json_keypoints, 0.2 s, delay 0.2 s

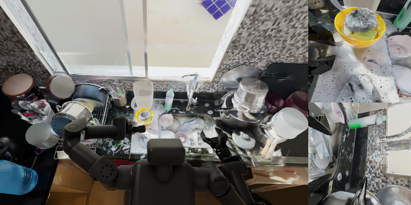R 402 -353 245, 92 20 -35, 21 -98 -1, 95. L 441 183 141, 51 -18 -84, -86 -11 -50, 27. Camera -119 48 1413, 53 -1 -85, 2 -100 2
{"right": {"points": [291.9, -377.2, 286.6, 389.8, -297.3, 245.0, 413.9, -409.3, 244.4]}, "left": {"points": [379.4, 204.4, 242.3, 420.5, 180.3, 129.7, 460.9, 185.4, 153.1]}}

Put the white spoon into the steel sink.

{"right": {"points": [291.9, -377.2, 286.4, 389.7, -297.5, 244.9, 413.9, -409.1, 244.4]}, "left": {"points": [397.5, 204.2, 245.5, 437.1, 180.2, 132.3, 478.1, 185.3, 155.5]}}
